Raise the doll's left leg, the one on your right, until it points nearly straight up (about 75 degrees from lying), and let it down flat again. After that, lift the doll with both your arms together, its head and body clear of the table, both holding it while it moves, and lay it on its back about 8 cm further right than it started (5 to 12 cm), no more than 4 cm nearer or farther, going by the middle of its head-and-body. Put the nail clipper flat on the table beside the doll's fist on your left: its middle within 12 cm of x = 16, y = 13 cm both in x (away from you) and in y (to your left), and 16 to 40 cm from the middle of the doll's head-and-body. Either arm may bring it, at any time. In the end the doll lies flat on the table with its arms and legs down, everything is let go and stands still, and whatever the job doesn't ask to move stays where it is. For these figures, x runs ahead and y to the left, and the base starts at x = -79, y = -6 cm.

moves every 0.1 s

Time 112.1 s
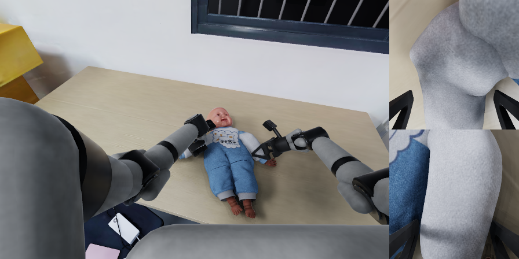C546 R566662377436573526568537563078e586579288 L497662386501595532558526423089e468579298

R521480491 L497477491
R526475491 L493472491501500498500
R529473492 L488470491503501496500
R527469496 L479469492505502494500
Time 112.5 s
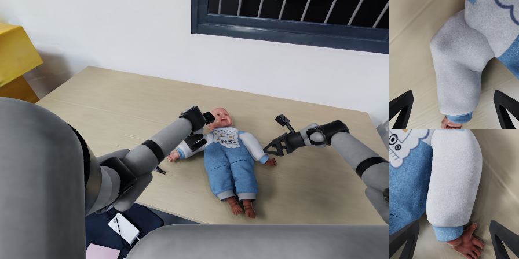C546 R576652375437573526569536563078e595577283 L495649384507593537558526423089e457580294

R526466498 L475473491505503493500
R521472500 L477482492504502494500
R515475503 L481487496503501496500
R504486501 L492495496
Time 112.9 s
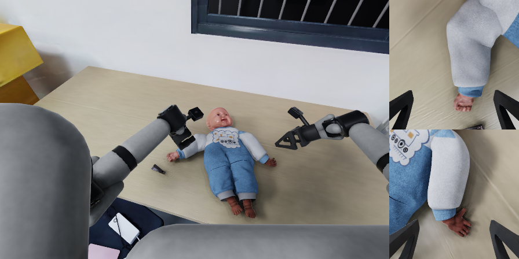C546 R584644375438574526569536562078e600573281 L487642381513590541559526423089e444581288

R499493500 L500497498
R498497498
R498497498 L501498500
R498497498 L501498500
R498497498 L502498500
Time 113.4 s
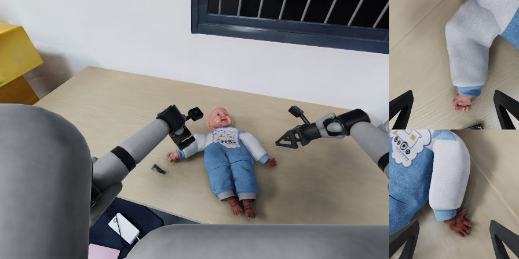C546 R584643375437573526569536563078e600572281 L487642381514590541559526423089e444581287

R498498499 L501498501
hold
hold
hold
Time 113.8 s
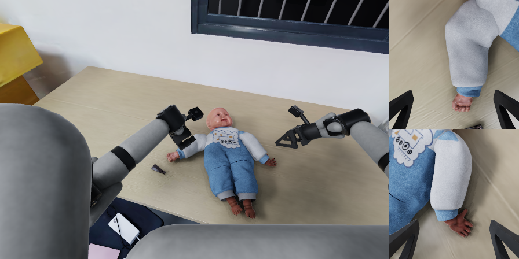C546 R584642375437573526568537563078e600572281 L487642381514590541559525423089e444581287

hold
hold
hold
hold
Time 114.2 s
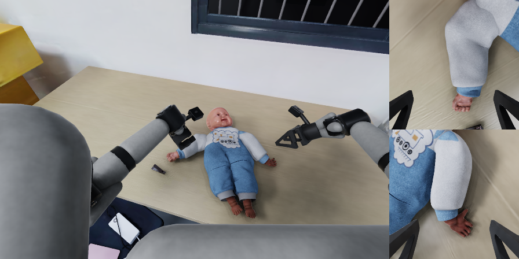C546 R584642375437573525568537563078e600572281 L487642381515590541559525423089e444581287

hold
hold
hold
hold
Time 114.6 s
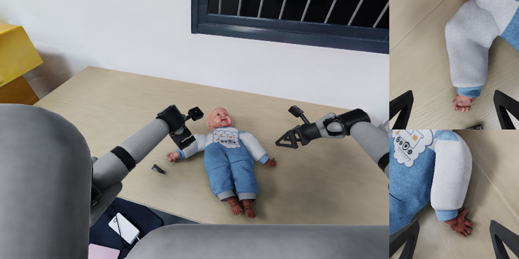C546 R584642375437573525568537563078e600572281 L487642381515590541559525423089e444581287

hold
hold
hold
hold
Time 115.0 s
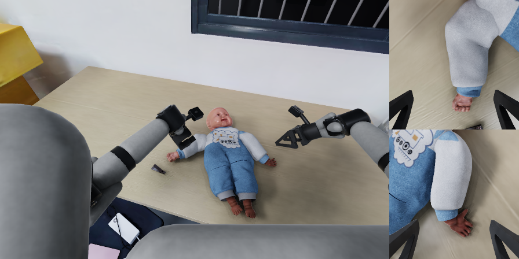C546 R584642375437573525568537563078e600572281 L487642381515590541559525423089e444581287

done
